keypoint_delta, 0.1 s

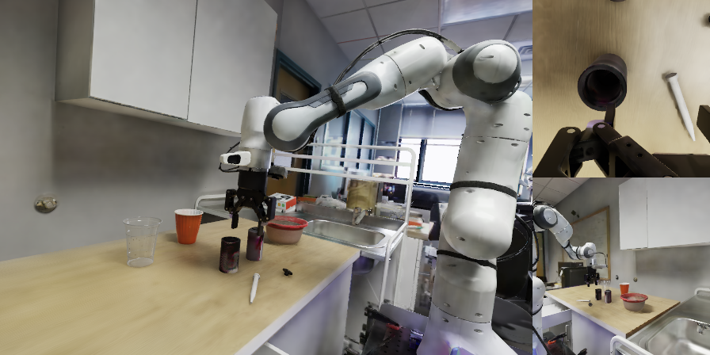R -35 186 678, -2 100 2, 89 3 -46, 77. Camera 464, 1 6 100, 100 -9 0

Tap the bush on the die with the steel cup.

R458492538524504524489497464
